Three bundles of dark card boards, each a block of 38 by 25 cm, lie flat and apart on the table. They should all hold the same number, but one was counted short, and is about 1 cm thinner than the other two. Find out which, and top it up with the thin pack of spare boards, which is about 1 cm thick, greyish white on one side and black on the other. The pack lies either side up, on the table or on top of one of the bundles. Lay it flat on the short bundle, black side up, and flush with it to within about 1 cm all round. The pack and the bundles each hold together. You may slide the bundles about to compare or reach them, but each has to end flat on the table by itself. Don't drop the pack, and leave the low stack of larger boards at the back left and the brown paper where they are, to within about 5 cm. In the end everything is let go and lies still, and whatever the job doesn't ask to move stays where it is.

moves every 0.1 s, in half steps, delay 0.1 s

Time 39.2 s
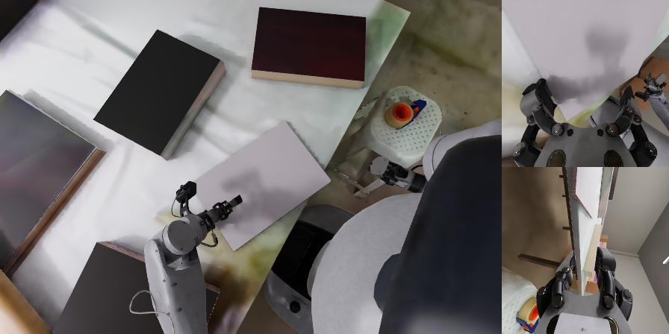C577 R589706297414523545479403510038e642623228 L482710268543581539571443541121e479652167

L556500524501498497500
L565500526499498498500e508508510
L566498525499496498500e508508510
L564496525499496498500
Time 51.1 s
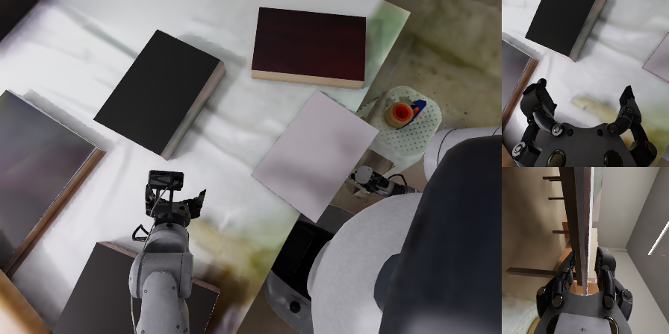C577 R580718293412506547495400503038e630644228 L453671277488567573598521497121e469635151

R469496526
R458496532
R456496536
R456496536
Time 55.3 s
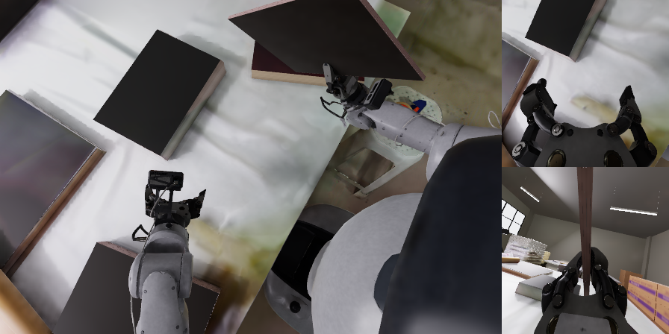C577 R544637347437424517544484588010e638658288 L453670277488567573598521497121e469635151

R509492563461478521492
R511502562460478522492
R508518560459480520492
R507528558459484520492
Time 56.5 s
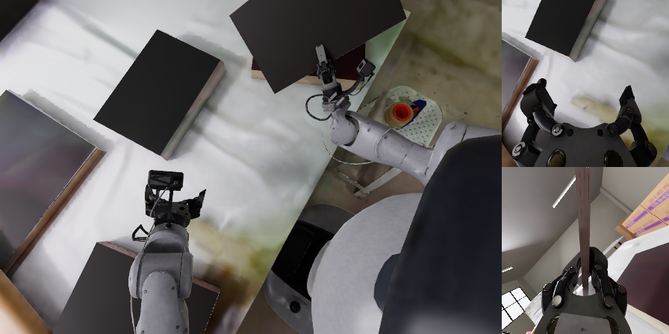C577 R547665376467452581526578557009e624668278 L453670277488567573598521497121e469635151

R490546503462528523492
R490542503464528526492
R492544502466530530492e412526452
R493544499468532529492e404522454
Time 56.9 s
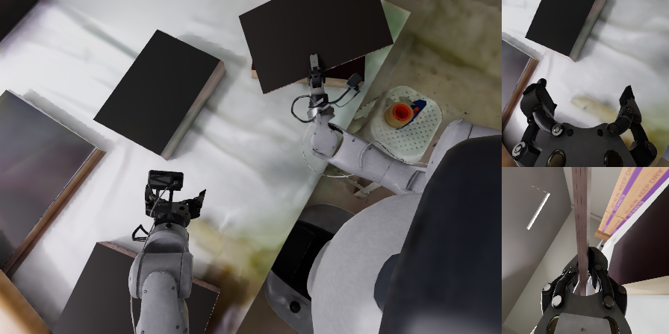C577 R546678376491474596522594528009e611673270 L453670277488567573598521497121e469635151

R494550501471534530492
R494550501473534531492
R491550500476532527492
R491546500481528524492
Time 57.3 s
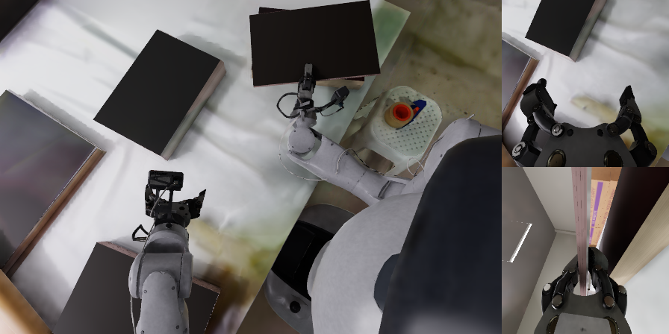C577 R546691376518496598507600503010e594676264 L453670277488567573598521497121e469635151

R493534499489518517492
R494520501496510509492
R499506503500504504492
R499496503
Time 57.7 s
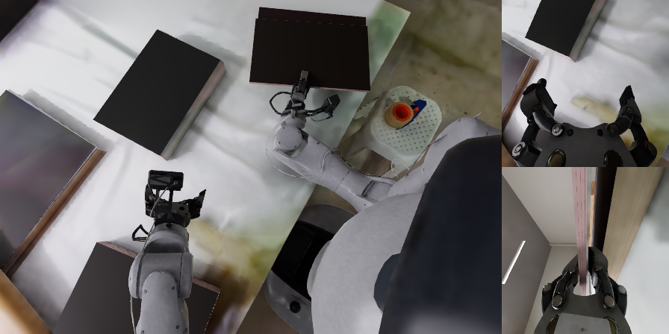C577 R545697375526504597500600496010e586676264 L453670277488567573598521497121e469635151

R499494503
R499494503
R499492503
R499492503
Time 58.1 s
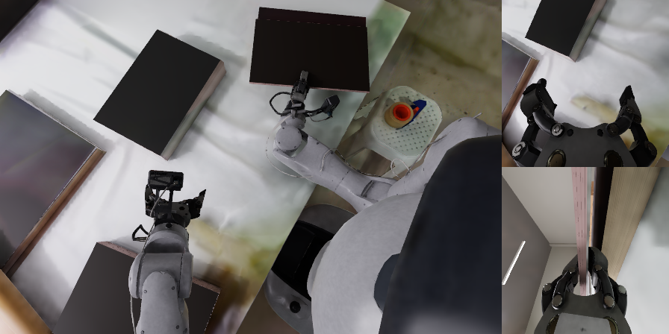C577 R545698375526504597500600496010e586676265 L453670277488567573598521497121e469635151

R499492503
R501494502
R501496502
hold
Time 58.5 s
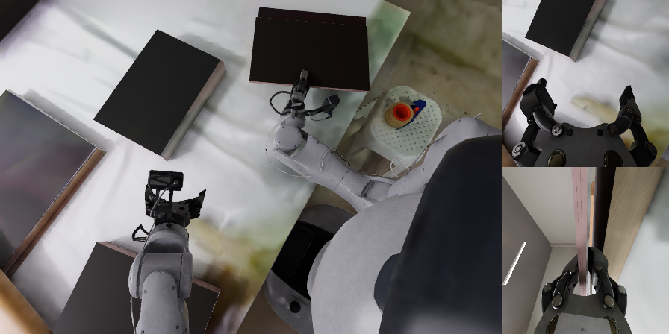C577 R545697376526503597499600497010e585676265 L453670277488567573598521497121e469635151

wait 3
R500510500496504500492
R500522500494506501492
R497532499492502502492
R499534498492500502492
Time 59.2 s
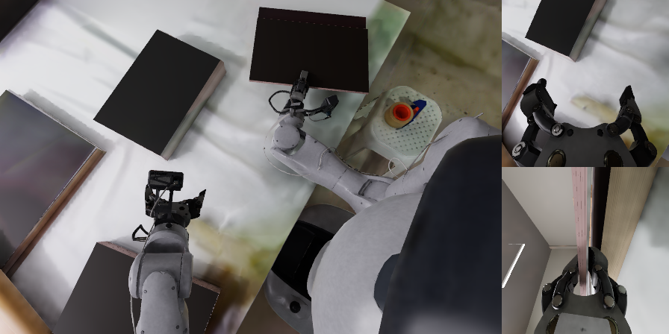C577 R545700376528506596498600495009e584676265 L453670277488567573598521497121e469635151

R499530498492500502492
R499532498492500502492
R499522498494500501521
R499514498496500500522
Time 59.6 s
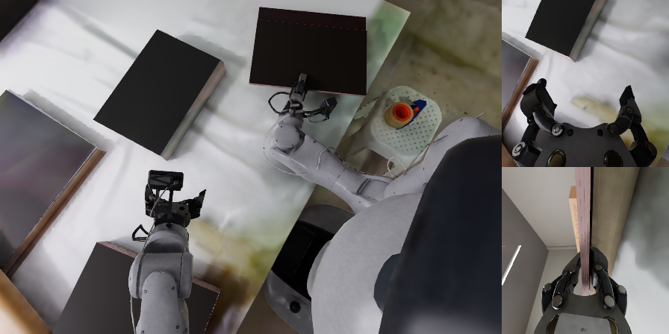C577 R545703376528509595497600492014e583676266 L453670277488567573598521497121e469635151

R499508498497500499516
R500510496
R502512495
R502512495
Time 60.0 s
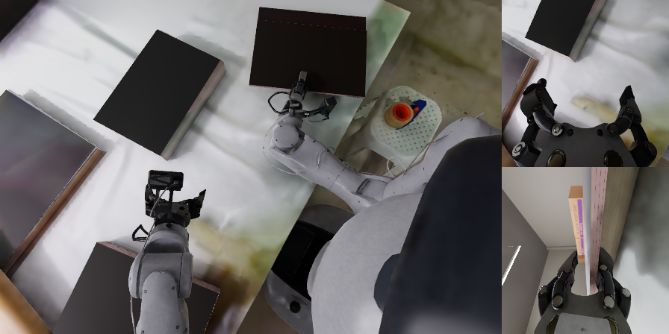C577 R545703376528509595497600492030e583676266 L453670277488567573598521497121e469635151

R503510496
R500508487
R498506476
R493502458496490502500
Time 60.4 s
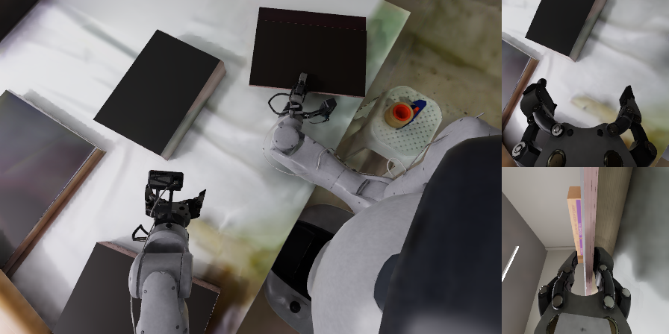C577 R545705374529510595497600490030e585675263 L453670277488567573598521497121e469635151

R492500443496484502500
R494504439494476501500e571494463
R493504445494470501500e585492472
R498498462497476499500
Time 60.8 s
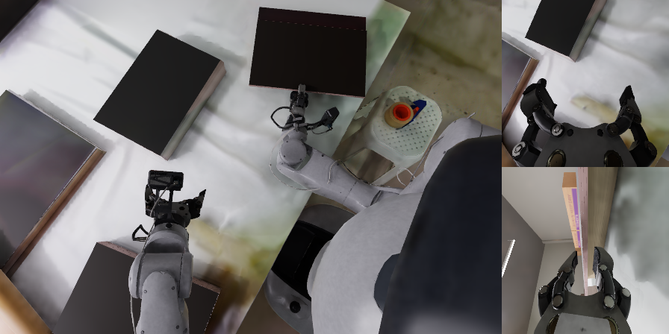C577 R543705363513514598497599486030e593674257 L453670277488567573598521497121e469635151

R501500477497486499500
R500498491498494501500
hold
hold
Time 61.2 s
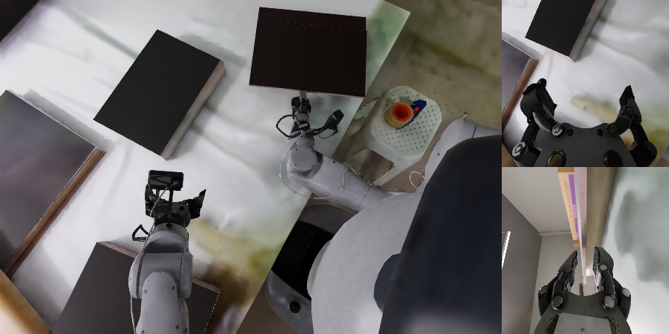C577 R543705360507515599498599485030e600673255 L453670277488567573598521497121e469635151

hold
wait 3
R507500501500498500471
R516500500500498500471
R523498501500500500484
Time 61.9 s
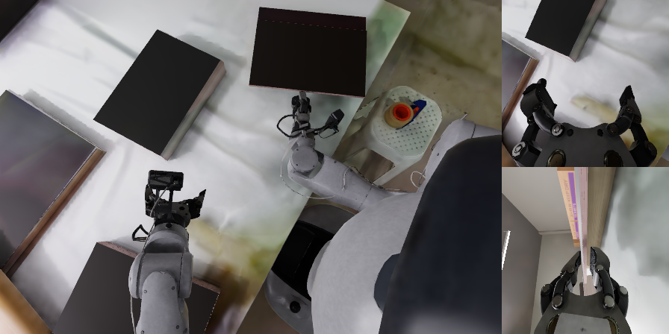C577 R544705360505516599498599485000e601673255 L453670277488567573598521497121e469635151

R524498503
R517498514
R510500526e506506524
R506498540e499508532
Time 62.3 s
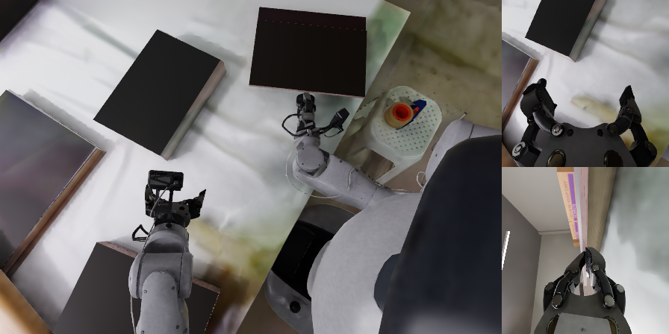C577 R547705362506516599498599484000e604673256 L453670277488567573598521497121e469635151

R506496549
R508496553
R508496553
R506498545
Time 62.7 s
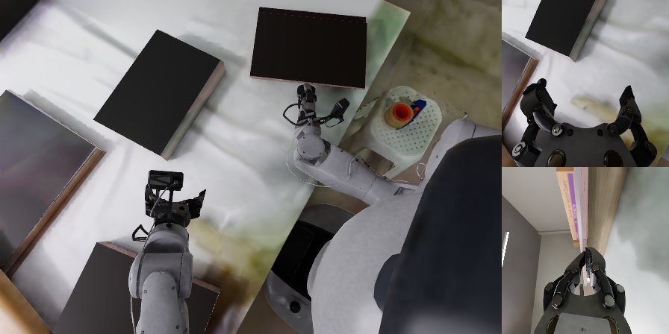C577 R548705372505516599498599484000e603674261 L453670277488567573598521497121e469635151

R506496536
R505498527
R505498522
R504498511
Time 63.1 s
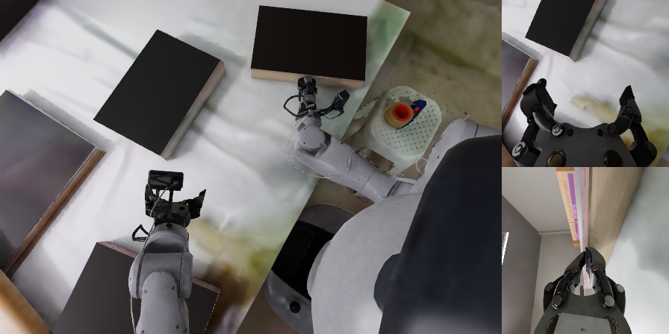C577 R548705377505516599498599484000e603675265 L453670277488567573598521497121e469635151

R503498505
R502498504
R502498504
R502498504
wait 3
R500490487500502500516
R499480473500502500516
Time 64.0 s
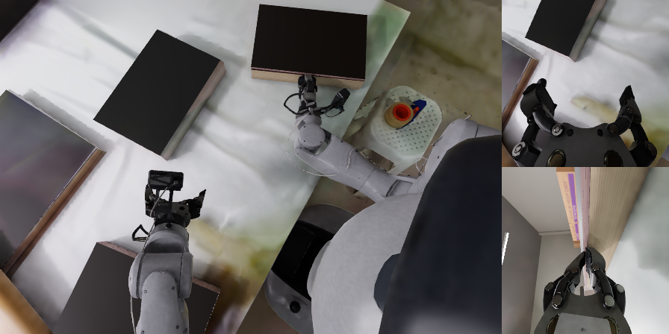C577 R549703377507515599498599485004e603675264 L453670277488567573598521497121e469635151

R491450455500498500540
R491424446499498498536
R494432460499500503523
R496452477499500503506
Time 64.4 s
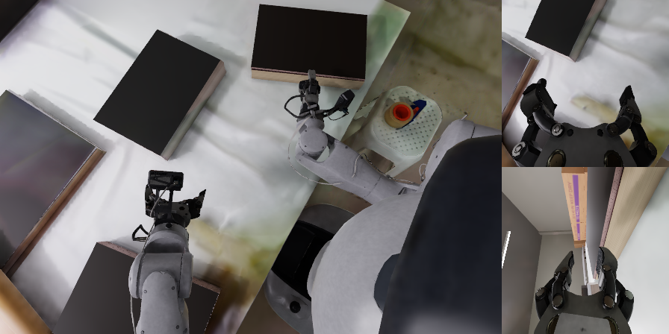C577 R548693370507515599499599485047e605674260 L453670277488567573598521497121e469635151

R498478488
R498494492
R499502494
R498502496
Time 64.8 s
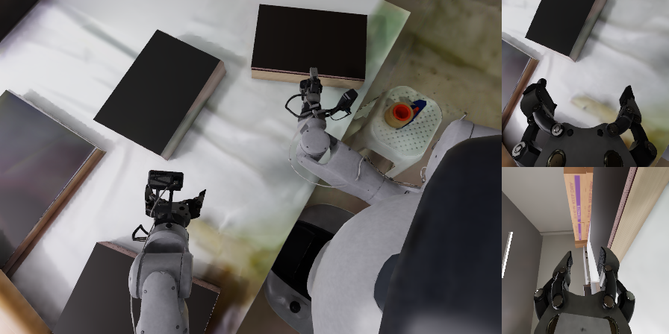C577 R548688368507515599499599485050e605673258 L453670277488567573598521497121e469635151

R498502496
R498502496
hold
hold
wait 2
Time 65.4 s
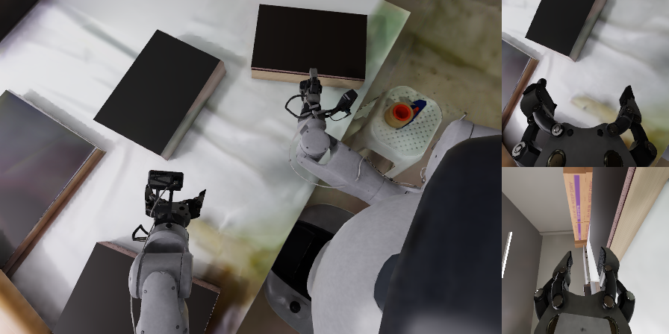C577 R548688368507515599499599485050e605673257 L453670277488567573598521497121e469635151

hold
hold
hold
hold
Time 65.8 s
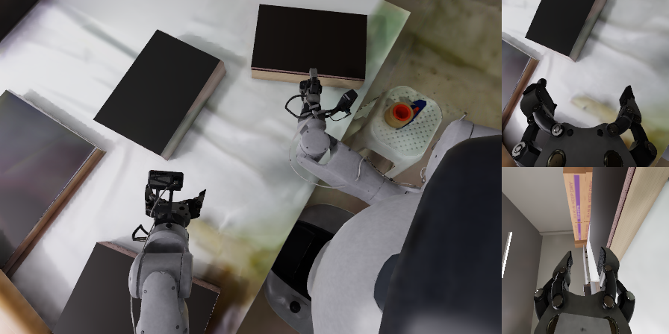C577 R548688368507515599499599485050e605673257 L453670277488567573598521497121e469635151

hold
hold
hold
hold
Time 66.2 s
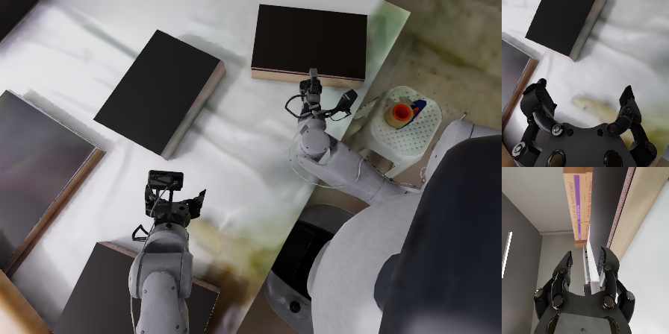C577 R548688368507515599499599485050e605673257 L453670277488567573598521497121e469635151

hold
hold
hold
hold
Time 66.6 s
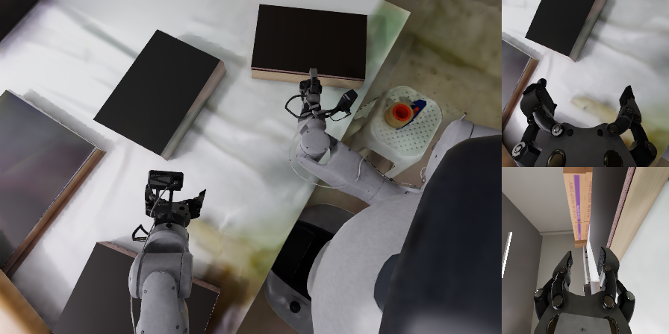C577 R548688368507515599499599485050e605673257 L453670277488567573598521497121e469635151

done
